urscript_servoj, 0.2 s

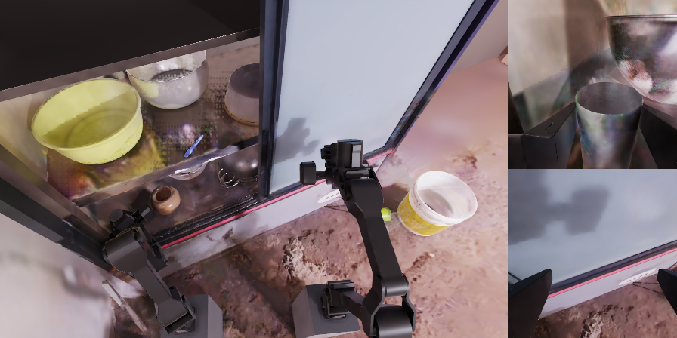R joints -1 69 73 -44 -1 0, 349 -230 276, 75 1 -66, 0 -100 -1, 86. L joints 28 116 21 89 -19 -2, 328 469 72, 67 73 -11, 74 -68 0, 45. Camera -98 18 932, 57 -4 -82, -8 -100 -1
servoj([-0.0099, 1.2084, 1.2690, -0.7749, -0.0113, 0.0087]) # right
rq_move(0) # right
servoj([0.4906, 2.0212, 0.3594, 1.5458, -0.3337, -0.0372]) # left
rq_move(121) # left

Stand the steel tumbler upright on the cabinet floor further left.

rq_move(140) # left
